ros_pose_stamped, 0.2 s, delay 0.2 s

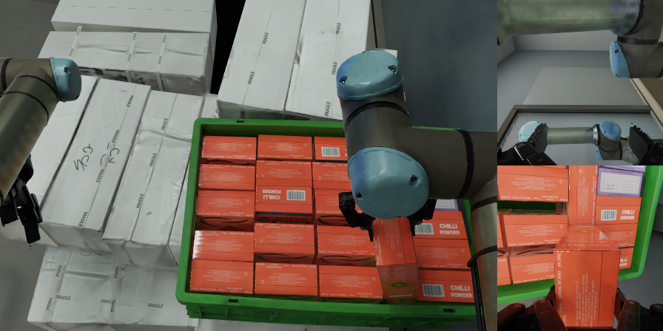R 426 -199 364, -19 -35 -92, 19 -93 32, 59. L 304 396 342, -81 -59 0, 0 0 -100, 88. Camera 113 -30 1061, 48 10 -87, 21 -98 0
right_pose: {position: {x: 0.4262, y: -0.1995, z: 0.3642}, orientation: {x: 0.976, y: 0.077, z: -0.112, w: 0.172}}
right_gripper: {position: 0.0594}
left_pose: {position: {x: 0.3041, y: 0.3960, z: 0.3421}, orientation: {x: -0.323, y: -0.630, z: 0.630, w: 0.321}}
left_gripper: {position: 0.0876}

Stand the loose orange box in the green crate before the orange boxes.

right_pose: {position: {x: 0.4270, y: -0.2147, z: 0.3626}, orientation: {x: 0.983, y: 0.079, z: -0.114, w: 0.119}}
right_gripper: {position: 0.0194}
left_pose: {position: {x: 0.3039, y: 0.3962, z: 0.3421}, orientation: {x: -0.323, y: -0.630, z: 0.629, w: 0.321}}
